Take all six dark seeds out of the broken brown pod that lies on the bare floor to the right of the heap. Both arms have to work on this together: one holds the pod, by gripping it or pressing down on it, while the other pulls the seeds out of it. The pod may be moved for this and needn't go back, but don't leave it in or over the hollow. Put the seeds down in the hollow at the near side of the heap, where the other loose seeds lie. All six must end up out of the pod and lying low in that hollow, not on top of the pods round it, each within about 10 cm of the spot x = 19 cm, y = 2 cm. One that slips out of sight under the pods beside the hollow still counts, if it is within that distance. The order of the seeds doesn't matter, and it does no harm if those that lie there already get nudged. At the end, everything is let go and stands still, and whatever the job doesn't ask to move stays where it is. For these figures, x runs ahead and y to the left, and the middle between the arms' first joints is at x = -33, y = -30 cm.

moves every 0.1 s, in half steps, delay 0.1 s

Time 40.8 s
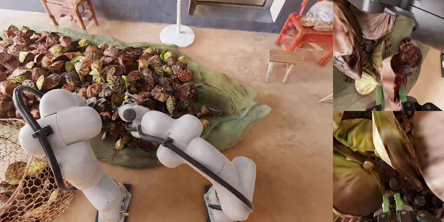C558 R414765422462572558586551492011e510666320 L412751379566574485572433482024e417626310

hold
hold
hold
hold
hold
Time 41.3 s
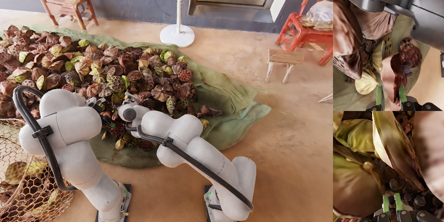C558 R414765422463573558586551492011e510666320 L412751379566574485572433482024e417626310

hold
R500498500501502499514
R500498500501502499508
R502492493501500501507
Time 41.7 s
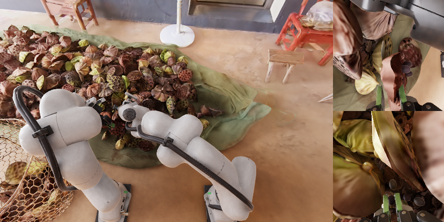C558 R414765422463573558586550492020e510666319 L412751379566574485572433482024e417626310

R506488489
R513474476
R514464465
R517458454494502500500
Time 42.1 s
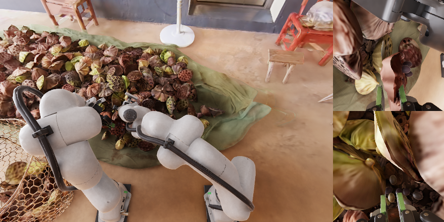C558 R416760417462572558586551492018e512661316 L412751379566574485572433482024e417626310

R524458455490502501500
R528456457484502504500
R528460454480502505500
R527466450476500504500
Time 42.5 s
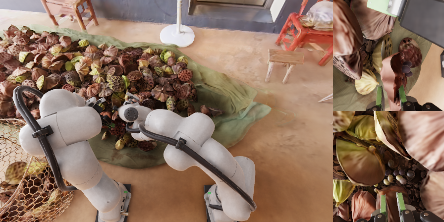C558 R420751407461577551584552485018e521649314 L412751379566574485572433482024e417626310

R525468448474500505500
R524476444476500506505
R523484440476500506505
R517496434476500506505
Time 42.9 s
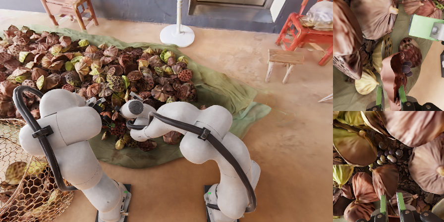C558 R425745395458583536581553475024e533640316 L412751379566574485572433482024e417626310

R513500435476500506500
R513508435476502506500
R510510435477502505500
R508506465487500504500
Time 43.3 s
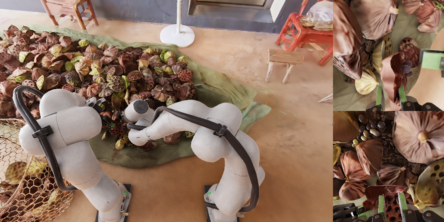C558 R427746382454586522579551465024e540636316 L412751379566574485572433482024e417626310

R505508470487500504500
R504514469486502505500
R501514460486500505500
R499506479493500501500
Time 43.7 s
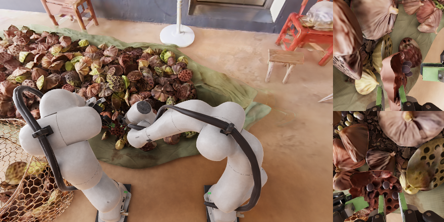C558 R428748374452586514577550460024e543635316 L412751379566574485572433482024e417626310

R496512498
R490518504
R487522504
R490518507
